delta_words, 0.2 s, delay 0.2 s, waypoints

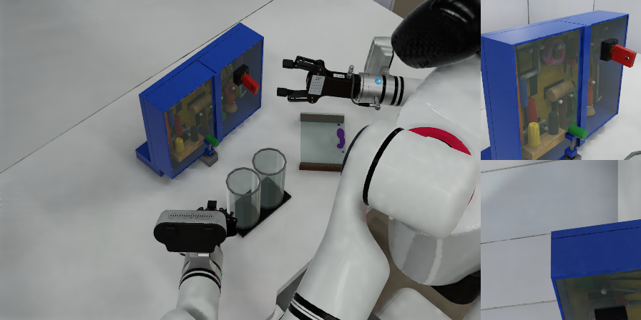R 90 872 857, -99 -10 6, -11 99 -11, 63. L -47 899 580, 4 42 91, 100 0 -4, 0. Camera 1050, 0 80 60, 100 0 0

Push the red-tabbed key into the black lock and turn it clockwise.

R right 12 down 4 away 3 tipaway 0 open 1 L right 0 tipaway 0
